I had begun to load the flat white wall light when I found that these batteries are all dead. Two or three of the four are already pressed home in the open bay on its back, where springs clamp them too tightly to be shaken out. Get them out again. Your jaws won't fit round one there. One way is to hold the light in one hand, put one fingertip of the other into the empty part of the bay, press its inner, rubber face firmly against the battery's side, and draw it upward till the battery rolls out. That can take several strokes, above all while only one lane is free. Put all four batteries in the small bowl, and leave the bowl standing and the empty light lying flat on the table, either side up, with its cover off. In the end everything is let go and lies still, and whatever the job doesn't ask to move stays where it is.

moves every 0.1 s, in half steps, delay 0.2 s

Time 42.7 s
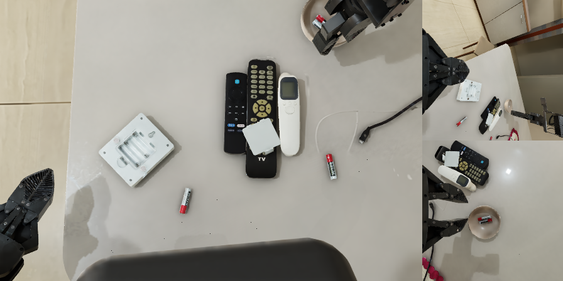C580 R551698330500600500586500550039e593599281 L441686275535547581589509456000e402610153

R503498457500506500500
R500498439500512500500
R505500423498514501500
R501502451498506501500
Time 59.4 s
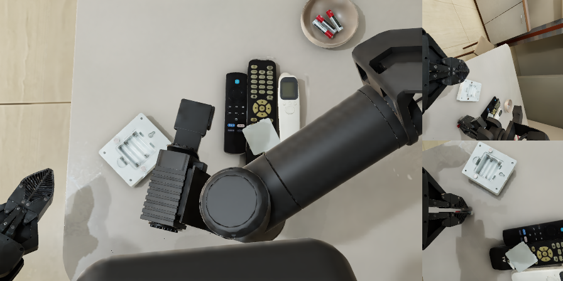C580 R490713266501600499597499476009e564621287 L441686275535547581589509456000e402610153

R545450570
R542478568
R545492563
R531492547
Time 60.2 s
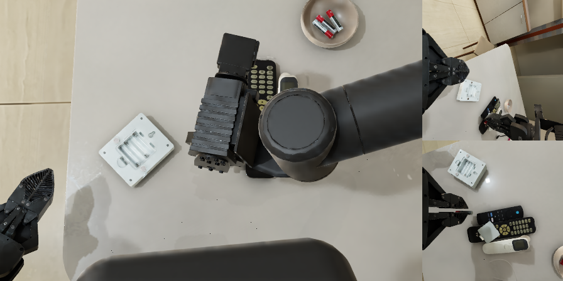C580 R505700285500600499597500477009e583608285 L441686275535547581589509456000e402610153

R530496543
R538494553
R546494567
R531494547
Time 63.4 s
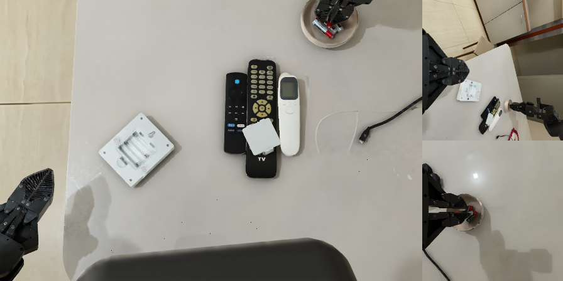C580 R552707346500600500597500476009e587609283 L441686275535547581589509456000e402610153

hold
hold
hold
hold
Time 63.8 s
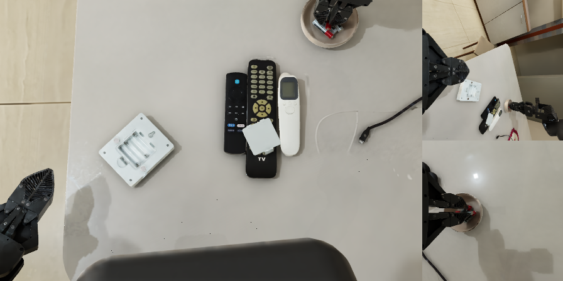C580 R552708346500600500597500476009e586611283 L441686275535547581589509456000e402610153

R499492503500500500540 L500500500500500500540
R501486502500500500540 L500500500500500500540
R500464500507494502540 L500500500500500500540
R503444501511486503521 L500500500500500500528
R515434495513482502509 L500500500500500500517
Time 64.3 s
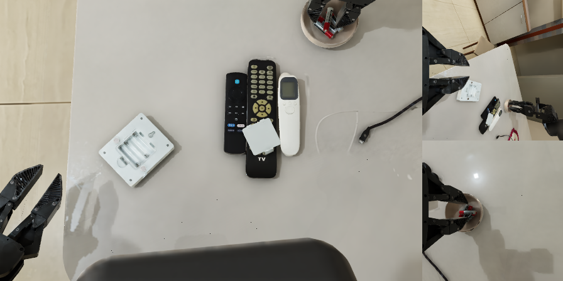C580 R552707346500600500597500477040e587610283 L441686275535547581589509456032e402610153

R518438490513482502500 L500500500500500500508
R516454491511488503500
R514464491509490503500
R513468489507490502500
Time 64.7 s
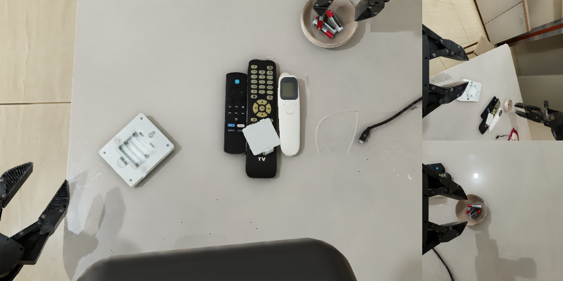C580 R554696344498600508599503489054e597605278 L441686275535547581589509456053e402610153

R514472491507492502500
R511476494507492502500
R509484495504496501500
R506486498504496499500
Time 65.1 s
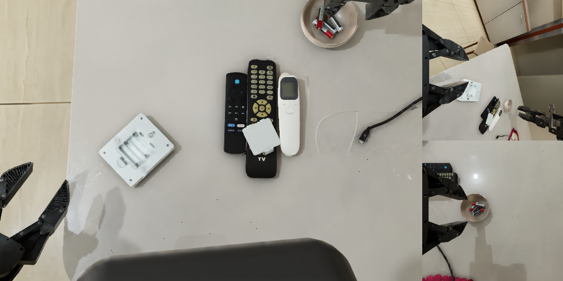C580 R557691342496599513600505496054e603602273 L441686275535547581589509456053e402610153

R507486496
R507484496504496501500
R509484495504496501500
R507484496503496501500
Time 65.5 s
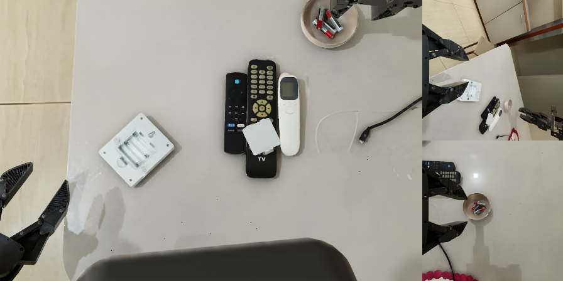C580 R558689341496599515600505499054e605601271 L441686275535547581589509456053e402610153

R504488501
R503494503e505506494
R501496502e503508495
hold
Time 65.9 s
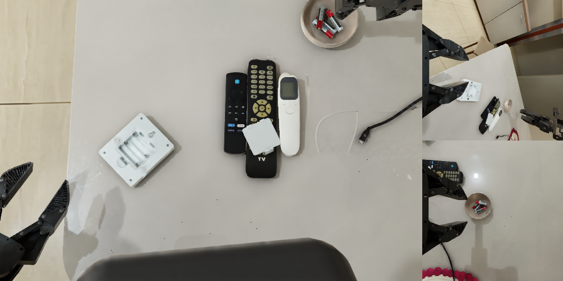C580 R559686340494599516600505501054e607600270 L441686275535547581589509456053e402610153

hold
hold
hold
hold
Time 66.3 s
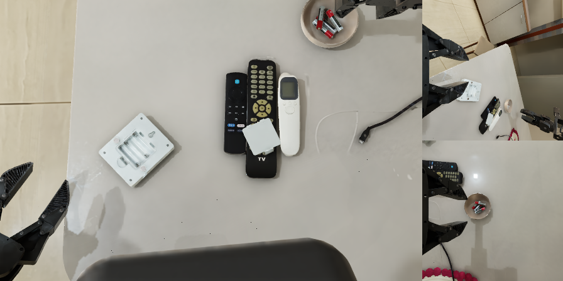C580 R559686340494598516600506501054e607601270 L441686275535547581589509456053e402610153

hold
hold
hold
hold
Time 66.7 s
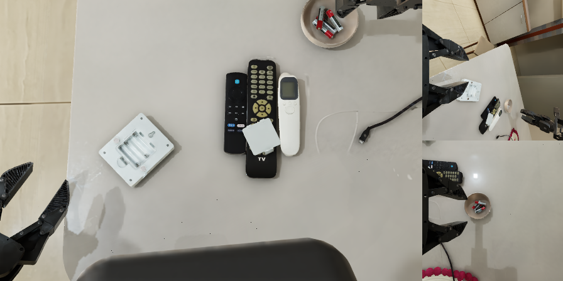C580 R559686340495598516600505501054e607601269 L441686275535547581589509456053e402610153

hold
hold
hold
hold
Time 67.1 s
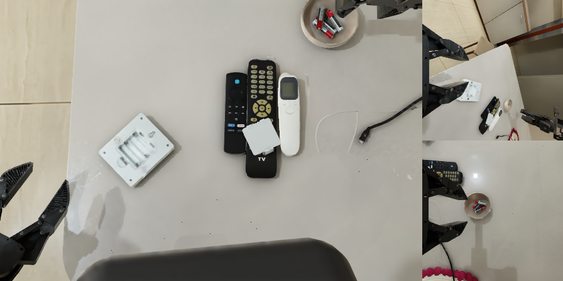C580 R559686340495598516600505501054e607601269 L441686275535547581589509456053e402610153

hold
hold
hold
hold
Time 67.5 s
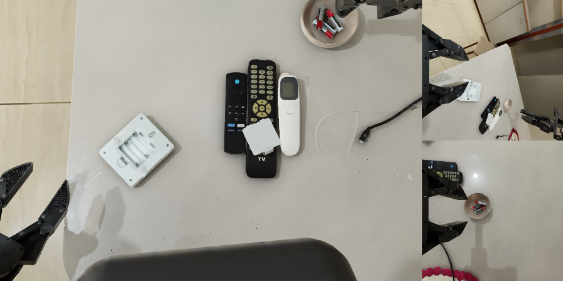C580 R559686340495598516600505501054e607601269 L441686275535547581589509456053e402610153

done
